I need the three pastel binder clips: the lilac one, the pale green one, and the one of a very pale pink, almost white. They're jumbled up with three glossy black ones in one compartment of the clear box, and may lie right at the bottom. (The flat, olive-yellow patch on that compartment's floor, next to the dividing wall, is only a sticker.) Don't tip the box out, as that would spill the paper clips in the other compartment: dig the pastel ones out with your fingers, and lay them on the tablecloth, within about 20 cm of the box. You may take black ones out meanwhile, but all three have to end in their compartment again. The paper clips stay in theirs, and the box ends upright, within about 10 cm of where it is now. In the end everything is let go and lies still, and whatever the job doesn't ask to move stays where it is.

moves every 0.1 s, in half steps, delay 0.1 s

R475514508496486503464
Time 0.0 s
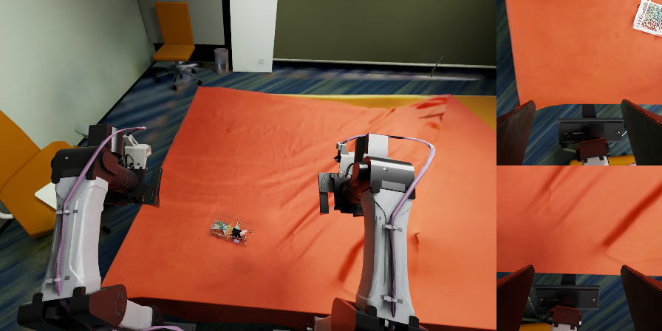C545 R560630338503589545600500494087 L424630345503589546600499495087

R452528514495470505464
R431540521493458507479
R421542525491452510500
R442530519495464507500
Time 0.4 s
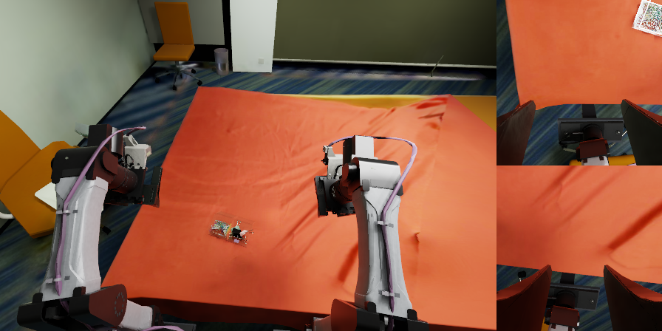C545 R554634340495591542600502507052 L424630345503589546600499495087

R442530519495462507500
R434532521495458507500
R444528517495466507500
R440532518493464507500
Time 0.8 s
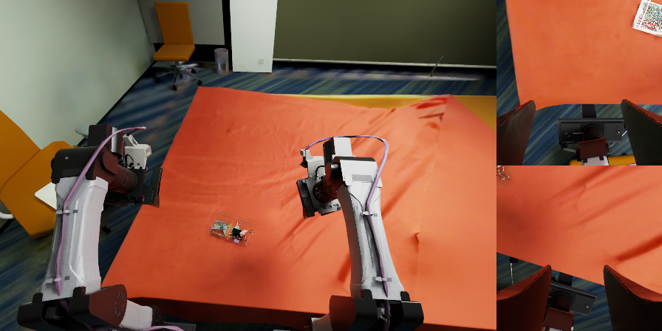C545 R544640343486592536596505527052 L424630345503589546600499495087

R434534521493460507500
R444528517495464507500
R440532518493462507500
R432534519493458507500
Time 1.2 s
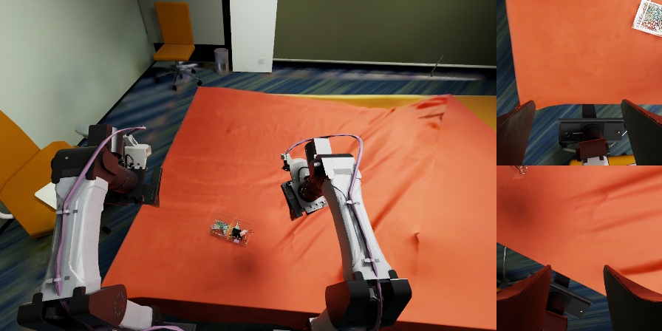C545 R536645345478593528590508543052 L424630345503589546600499495087

R442526518495466507500
R438528520495464507500
R433526523495460507500
R441518522497464507500
